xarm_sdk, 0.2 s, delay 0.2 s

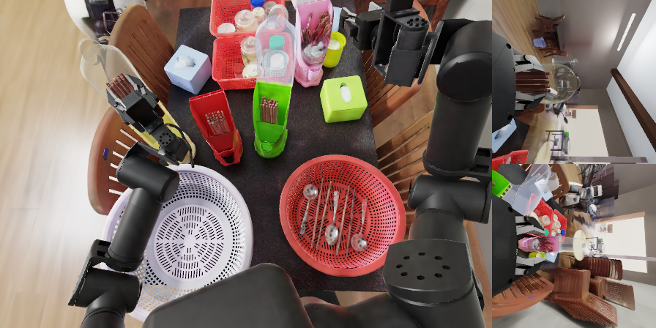R 543 -419 468, 89 -16 -42, -18 -98 0, 53. L 629 145 396, 92 38 7, 38 -92 1, 48. Camera 131 -68 937, 34 -2 -94, -32 -94 -10
right.set_servo_cartesian([542.5, -418.8, 467.5, 179.8, -65.3, -10.1])
right.set_gripper_position(423)
left.set_servo_cartesian([629.5, 144.8, 396.3, 8.6, -85.7, -166.1])
left.set_gripper_position(383)

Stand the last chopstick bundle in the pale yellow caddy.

right.set_gripper_position(418)
left.set_servo_cartesian([632.9, 146.3, 331.2, 2.5, -85.1, -159.6])
left.set_gripper_position(28)
